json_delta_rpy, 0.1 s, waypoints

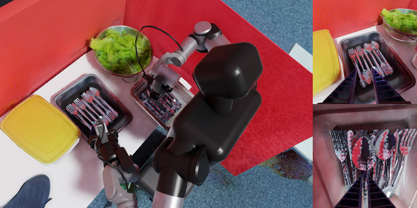R 220 -108 81, -2 -7 -100, -6 -100 8, 12. L 322 242 204, 79 -37 -49, -42 -91 0, 35. Camera 117 422 1176, 7 -41 -91, -75 -62 22

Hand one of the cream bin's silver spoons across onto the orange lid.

{"right": {"position": {"x": 7.2, "y": 8.8, "z": 46.0}, "rotation": {"roll": 0.2, "pitch": -0.4, "yaw": -0.8}, "grip": 0.00}, "left": {"position": {"x": 20.7, "y": -21.5, "z": 3.0}, "rotation": {"roll": 1.0, "pitch": 2.2, "yaw": -3.0}, "grip": 0.33}}
